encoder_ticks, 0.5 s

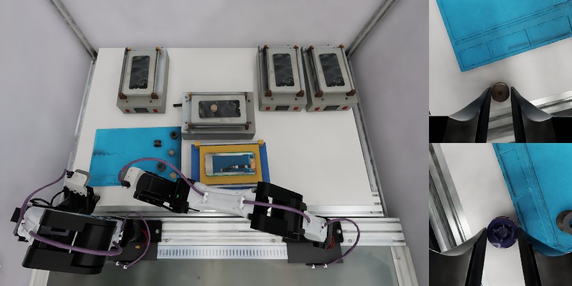R joints 76 128 92 -10 3 3, 133 242 34, 20 67 -71, 95 -30 -1, 38. L joints 79 74 31 -50 42 96, 115 450 26, 65 -16 -74, -27 -96 -3, 22. Camera 20 24 844, 34 0 -94, 0 -100 0
2916,3502,3096,1936,2078,2083,38,2950,2888,2402,1482,2521,3146,22

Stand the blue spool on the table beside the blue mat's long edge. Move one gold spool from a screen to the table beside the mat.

2923,3513,3093,1955,2079,2070,0,2950,2894,2396,1472,2552,3155,0
